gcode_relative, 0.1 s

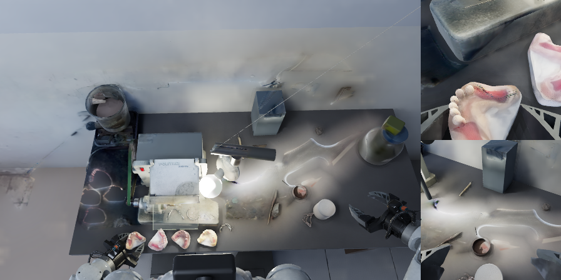R 260 -504 298, 69 41 -59, 50 -87 -1, 79. L 196 284 11, 59 -41 -70, -57 -82 0, 62. Camera 32 -14 1251, 44 -1 -90, -2 -100 0

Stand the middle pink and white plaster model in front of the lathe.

T2 G91 G1 X0.3 Y0.2 Z-0.5 A0.0 B-0.3 C0.1 S74.5
